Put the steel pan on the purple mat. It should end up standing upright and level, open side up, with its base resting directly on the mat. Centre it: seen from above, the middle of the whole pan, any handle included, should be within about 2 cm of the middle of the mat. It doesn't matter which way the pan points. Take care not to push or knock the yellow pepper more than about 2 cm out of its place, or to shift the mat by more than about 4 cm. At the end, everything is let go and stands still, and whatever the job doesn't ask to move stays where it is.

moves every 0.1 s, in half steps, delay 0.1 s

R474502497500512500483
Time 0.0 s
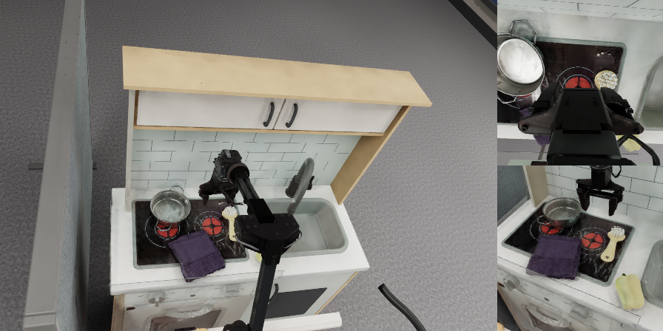C547 R531705401502600501404503471056

R448502497500522503483
R443504495500518503491
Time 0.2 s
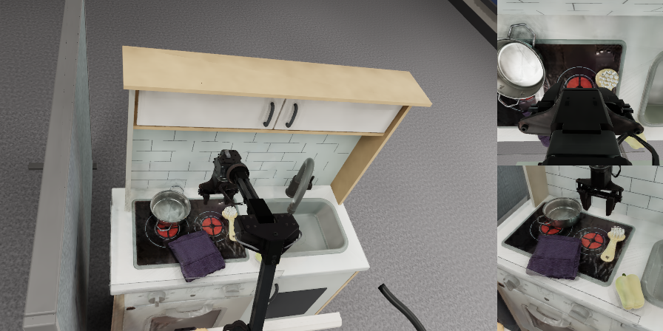C547 R530705400502600501402502479045

R456500498500508503500
R466506501500506503500
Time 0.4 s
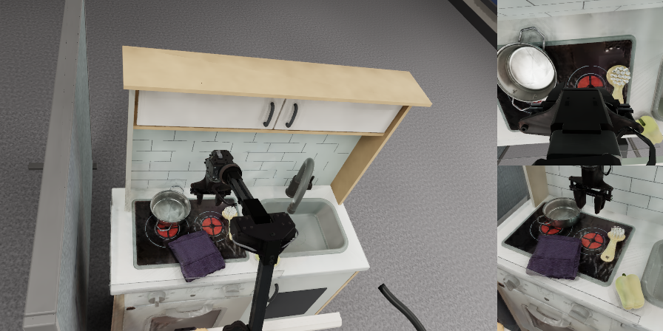C547 R526705399502600500401502485040

R469512501500510503500
R468512502500510503500
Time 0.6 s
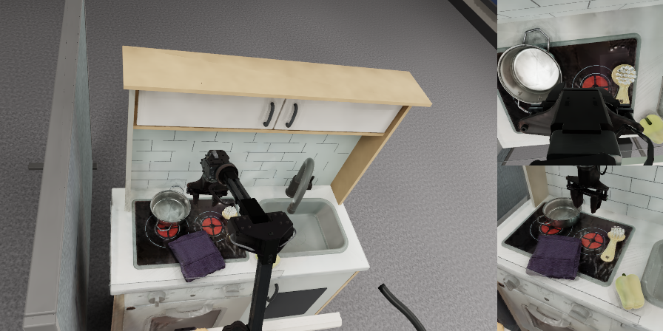C547 R524706399502600500401502489040

R470508502500506503500
R473508504500506503500
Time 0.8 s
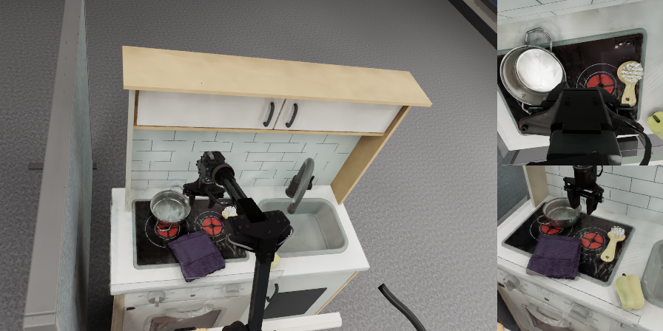C547 R522707398503600498400503493040

R475506503502506504500
R475506503503506503500
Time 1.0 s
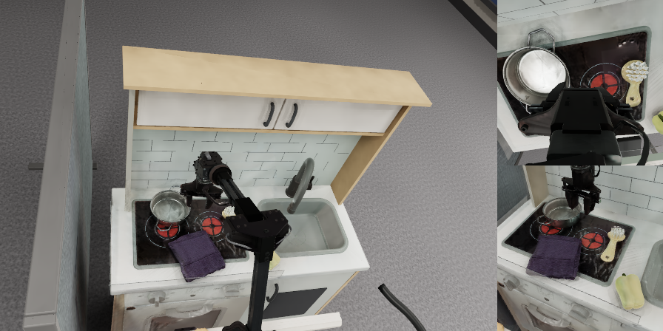C547 R520708398503600498400503496040

R476506504503506503500
R478506502
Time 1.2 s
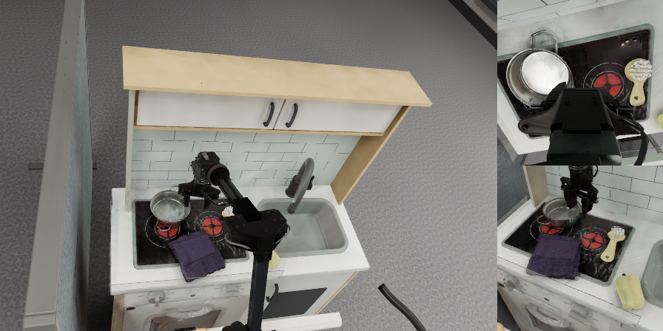C547 R519708398503600498400503498040

R483504505
R488502506
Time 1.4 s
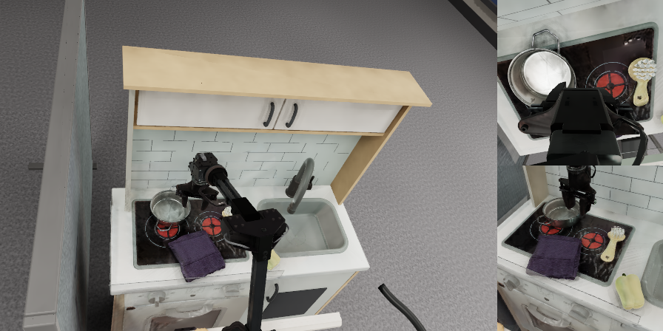C547 R518709398503600498400503499040

R488500506
R488498506
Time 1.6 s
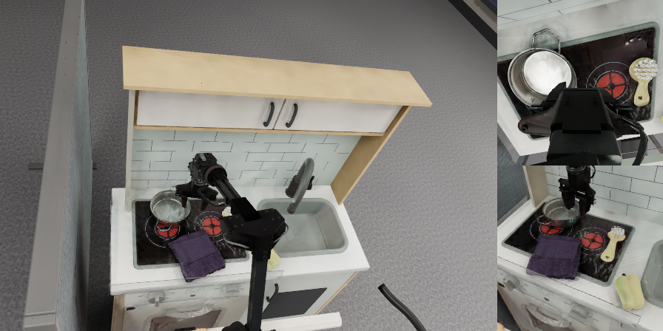C547 R518709398503600498400503498040

R489498507
R488498506
R492500504
